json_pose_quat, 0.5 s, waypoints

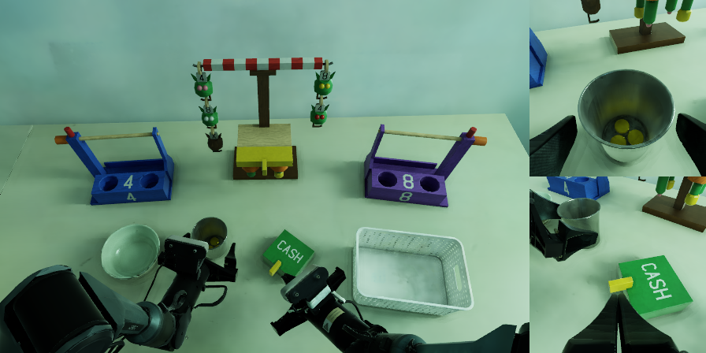R 232 -47 78, 67 52 -53, 62 -79 0, 0. L 321 121 54, 87 -20 -46, -23 -97 -2, 100. Camera 16 -12 766, 56 1 -83, 0 -100 -2
{"right": {"position": [0.232, -0.047, 0.078], "rotation": [0.157, -0.828, -0.285, -0.456], "gripper": 0.000}, "left": {"position": [0.321, 0.121, 0.054], "rotation": [0.054, 0.848, -0.104, 0.517], "gripper": 0.100}}

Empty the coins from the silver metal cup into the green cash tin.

{"left": {"position": [0.335, 0.118, 0.047], "rotation": [0.059, 0.846, -0.101, 0.520]}}
